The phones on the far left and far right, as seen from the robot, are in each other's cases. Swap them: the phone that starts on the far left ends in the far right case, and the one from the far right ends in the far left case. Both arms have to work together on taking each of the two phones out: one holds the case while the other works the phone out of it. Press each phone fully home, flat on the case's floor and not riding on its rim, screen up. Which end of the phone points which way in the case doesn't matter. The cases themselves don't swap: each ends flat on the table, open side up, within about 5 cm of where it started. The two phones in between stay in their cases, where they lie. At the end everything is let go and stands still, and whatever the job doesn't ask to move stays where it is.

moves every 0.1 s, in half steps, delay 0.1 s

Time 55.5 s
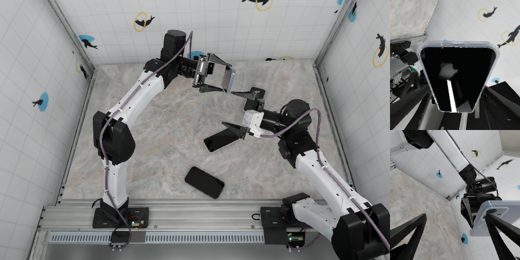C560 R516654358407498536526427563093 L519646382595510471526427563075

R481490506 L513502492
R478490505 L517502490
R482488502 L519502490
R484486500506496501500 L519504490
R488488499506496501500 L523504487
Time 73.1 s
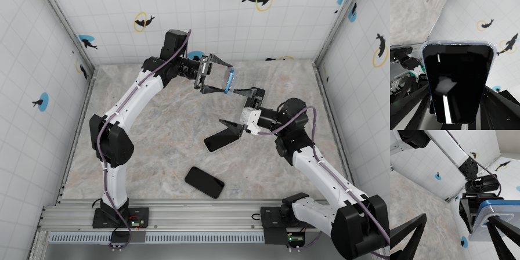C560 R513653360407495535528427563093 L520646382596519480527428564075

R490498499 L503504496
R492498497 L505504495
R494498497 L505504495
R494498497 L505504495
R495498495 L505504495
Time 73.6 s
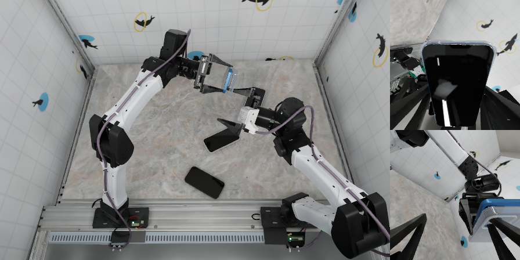C560 R512653361407495536528427563093 L520646382596519480527428564075

R495498495 L505504495
R495498495 L503504496
R495496495 L504504498
R495496495
R498496496 L498504502
R498496496 L497504504
R498496496 L497502504
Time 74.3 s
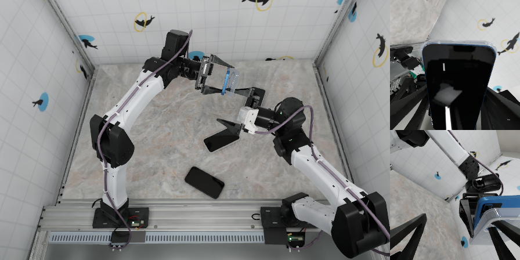C560 R512653361407495536528427563093 L521646381596519479528428564075

R498496496 L497502504
R498496496 L497504504
R505496493 L497502504
R513496490 L497502504
R528498484 L497504504
R542500479 L497504504
R545502476502498500500 L495506507
R539508475502500498500 L491508509502496500490
R518520486499502488500 L476522521506488499490
R504530498498508480500 L464534533508482499490
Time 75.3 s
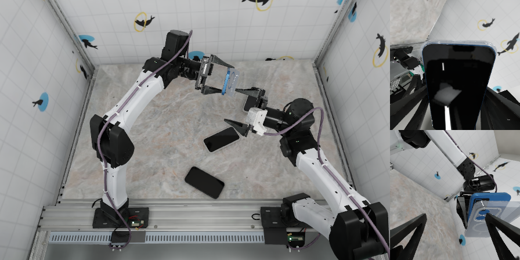C560 R518652359407495535527426562093 L521647381596519480528428564075

R494534513500514470500 L449540547514472500490
R489528526506522465500 L439540558518468498490
R493516525510520469500 L445528557520470498490
R490532531508522467500 L445526561524468497490
R485550540503524461500 L445524563526466497490
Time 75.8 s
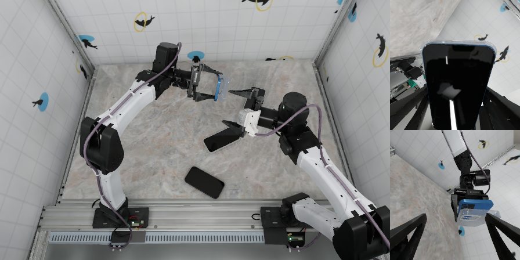C560 R516655361410510542519421559093 L513658385597522494521427565075

R485550538502522466500 L446516555526468497490
R483546542504524465500 L441514562528466497490
R484542546508528465500 L438514566530464496490
R481534543508526469500 L441514560528466497490
R480534547510528470500 L437516564528464499490
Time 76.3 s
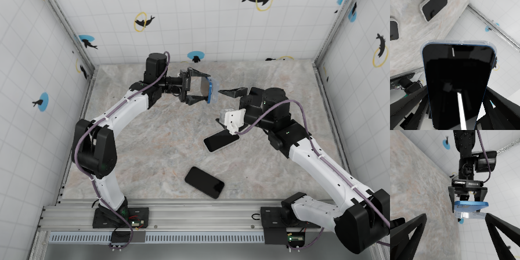C560 R509663367419528552507417556093 L503668392596524513511422561075

R476532553515532472500 L434516567528462501490
R476528553515530474500 L435512564528464501490
R473526556517532476500 L432514567531464502490
R471518562522534479500 L430516567533462504490
R467512561522532483500 L431514565533464504490
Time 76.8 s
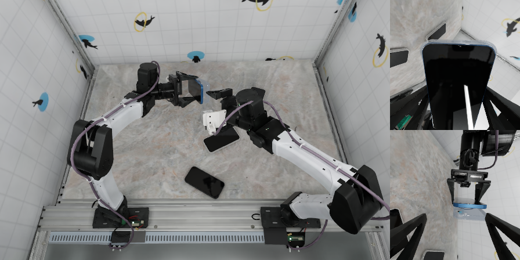C560 R502673374434540563497415552093 L493678400591526532503418557075

R464508565524534485500 L428514567533462506490
R461502571529536488500 L424514570533460508490
R462496567529534492500 L428514567531462508490
R466494565526534495500 L435514560529466506490
R473488558524534497500 L442510556525470505490
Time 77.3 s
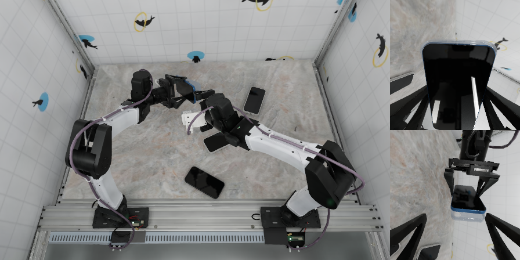C560 R492683383452545575490412546093 L483686408581527551498413549075

R474480554522532501500 L450510551523474505490
R481480541521526503500 L457510546519478504490
R486480536517522504500 L465512539515482504490
R490478533513520506500 L470514534512486502490
R488478530511516507500 L471516530510488503490
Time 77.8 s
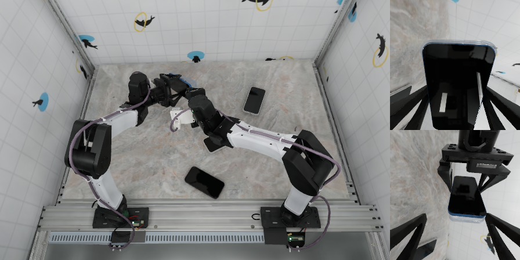C560 R487685390466541585490409540093 L478686412576525561497409541075

R487482526509514507500 L473516530508488501490
R489490522507512505500 L473518528506488501490
R491494521505510505500 L475516527506490501490
R490498519503510506500 L475516525506490501490
R494500517503508506500 L477516525506490501490
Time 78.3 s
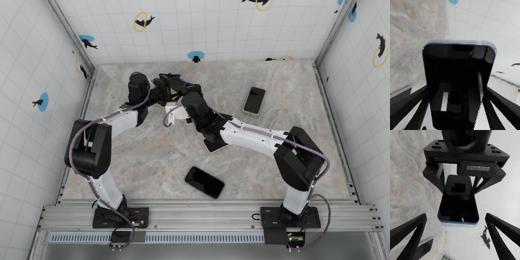C560 R484683394471538588491408537093 L478686412575524562497408540075

R498500512503506506500 L477516525506490501490
R501502506501504506500 L477516525506490501490
R501500506501504508500 L479514525506492499490
R499500506501504508500 L479514525506492499490
R499500506501504506500 L479514525506492499490
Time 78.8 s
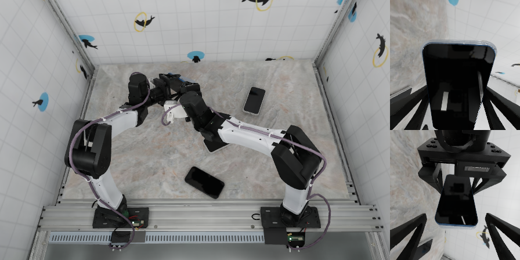C560 R484683395472538588491407537093 L478686412575524562497408540075

R501500506501504506500 L477516525506490501490
R501500506501504508500 L477516525506490501490
R501500506501504506500 L477516525506490501490
R501500506501504506500 L479514525506492499490
R501500506501504506500 L479514525506492499490
R501500506501504506500 L479514525506492499490
R499500506501504506500 L477514525504492501490
R499500506501504506500 L477514525504490501490
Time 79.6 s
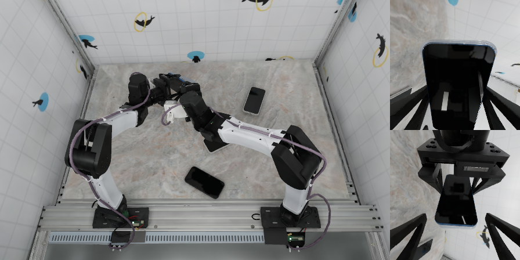C560 R484683395472537588492407537093 L477687412574524562496408540075

R499500504501502506500 L480510521504492501490
R499496504503502506500 L486504516506494499490
R499494504503502506500 L488504516506494499490
R499494504503502506500 L488504516506494499490
R499494504503502506500 L488504516506494499490
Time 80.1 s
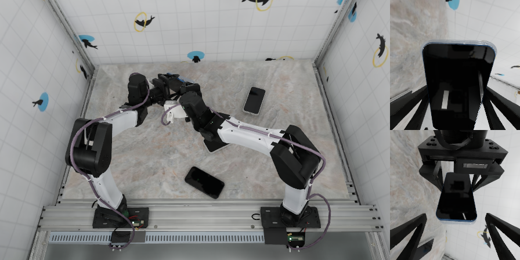C560 R484683395473538588492407537093 L476688413573524564496408540075

R499494504 L488506516504496500490
R499494504503502506500 L488506514504496500490
R499494504 L488506514504496500490
R498496502 L488506516504494500490
L488506516504494500490
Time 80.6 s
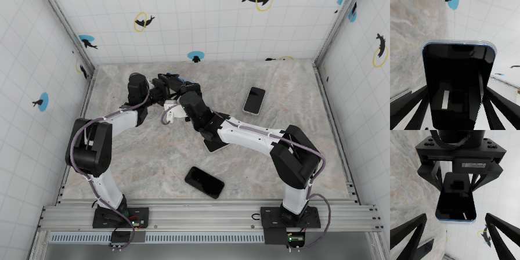C560 R484683395473537589494407537093 L476687414573524564496408539075

L488506516504494500490
L488506514504496500490
L488506514504496500490
R500504500 L489506511
R500504500 L491502511
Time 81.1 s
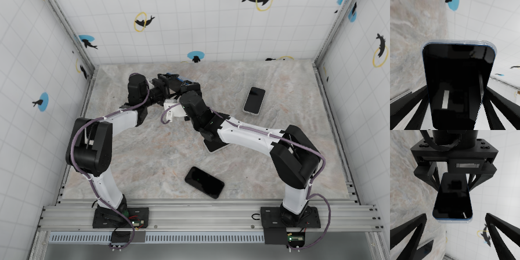C560 R483682396473536589495407536093 L476688414573524564496408539075

R502506500 L491502511
R502504500 L493502509
R502504498 L491502509
R502504500 L491502509
R502504500 L493502509
R502504500 L491502509
R502504500 L491502509
R502504498 L491502509
R502504498 L491502509
R500506502 L491502511
R497508506 L493502509
R492512515 L497502504
R489514524
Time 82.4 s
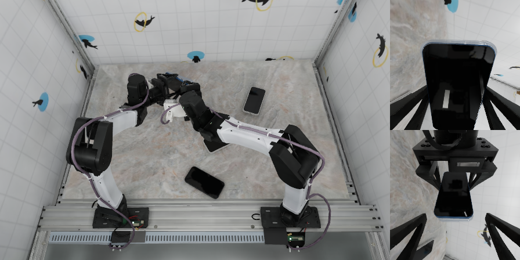C560 R483683396473536589495407536093 L475688415573523565495408538075

R485506526
R483494526
R487488526
R491488523
R491492521
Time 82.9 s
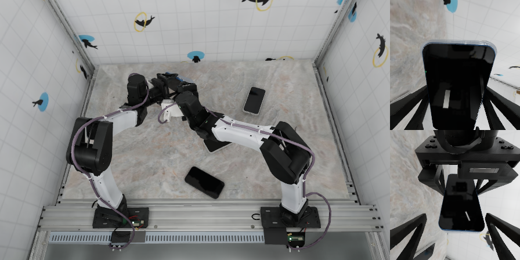C560 R481687399474537589494407537093 L475688415573523565495408538075

R491494521
R488494520
R490492517
R492490513
R493488509
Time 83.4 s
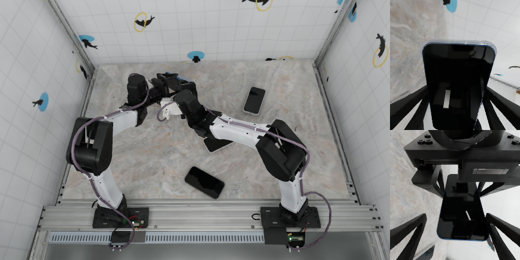C560 R480688402475537589495407537093 L475688415573523565495407538075

R495486509
R495488509
R495488509
R495488509
R495488507
R495488507
R495490507
R495492505
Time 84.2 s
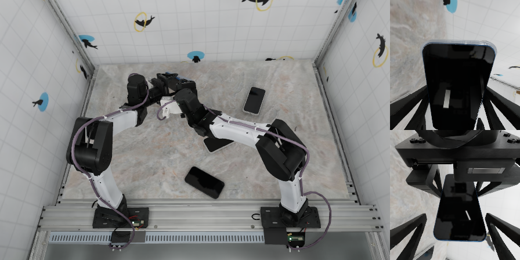C560 R480688402474536590496407536093 L475688415572523565495407538075

R495494505
R497494504
R496496502
R496496502
R496496502
R496496502
R496496502
R496496502
R498494502
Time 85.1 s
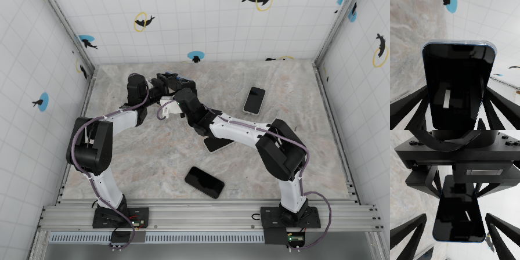C560 R479687402473536589495407536093 L475688415572523565495407538075

R498496502
hold
hold
hold
hold
R500500500500500500460
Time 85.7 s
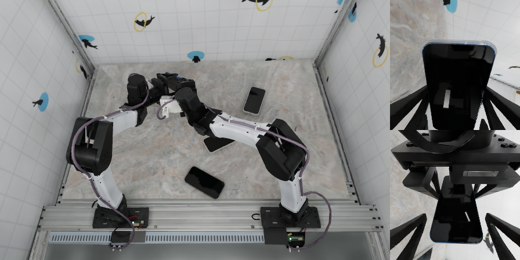C560 R479687403473536589495407536093 L475688415572523565495407538075

R500502500500500500460
R502502500500500500460
R502502500498500498460
R502502500500500498460
R502502500500500498460
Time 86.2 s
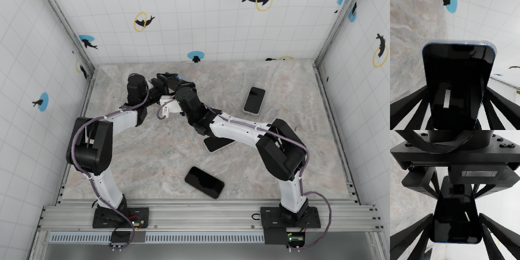C560 R479686403472536589495407536071 L475688415572523565495407537075

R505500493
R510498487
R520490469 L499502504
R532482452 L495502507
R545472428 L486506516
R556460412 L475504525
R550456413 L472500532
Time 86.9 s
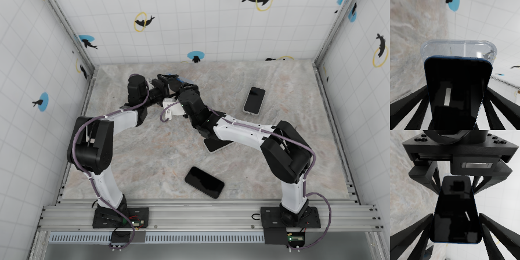C560 R482686399472536589494407536071 L475690415573523564496408539075

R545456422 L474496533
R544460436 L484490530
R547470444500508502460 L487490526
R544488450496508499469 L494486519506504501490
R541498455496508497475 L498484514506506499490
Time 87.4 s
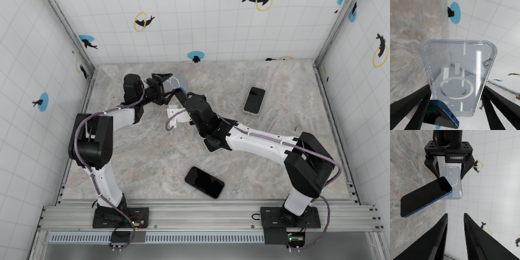C560 R487678388469534589495406534015 L468693420570524567494408539075

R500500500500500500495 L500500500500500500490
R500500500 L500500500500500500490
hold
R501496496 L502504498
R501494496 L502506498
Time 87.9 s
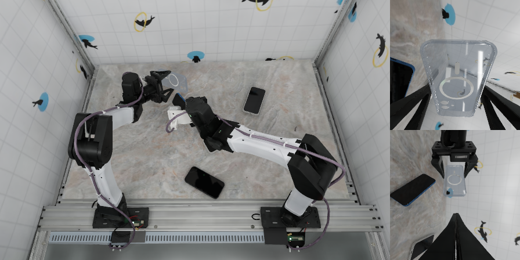C560 R487678386470534589495406534000 L468690422570522568493407536075

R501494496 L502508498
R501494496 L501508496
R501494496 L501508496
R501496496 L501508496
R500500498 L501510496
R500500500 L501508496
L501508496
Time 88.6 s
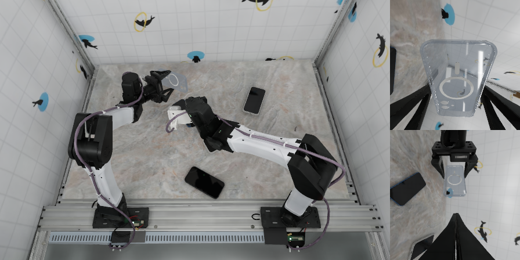C560 R487678386469534589495406534000 L468690422570521568493407536075

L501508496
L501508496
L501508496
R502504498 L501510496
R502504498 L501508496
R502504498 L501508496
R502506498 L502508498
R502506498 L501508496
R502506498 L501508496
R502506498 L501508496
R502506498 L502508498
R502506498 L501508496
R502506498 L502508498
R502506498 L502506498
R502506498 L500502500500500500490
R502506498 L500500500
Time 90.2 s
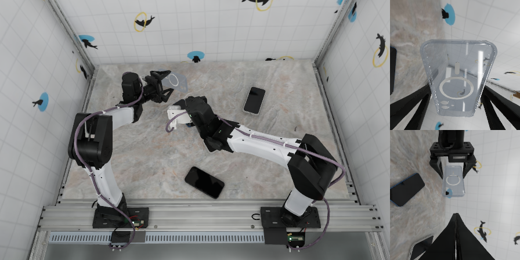C560 R487677386469533589496406533000 L468690422570521568493407536075

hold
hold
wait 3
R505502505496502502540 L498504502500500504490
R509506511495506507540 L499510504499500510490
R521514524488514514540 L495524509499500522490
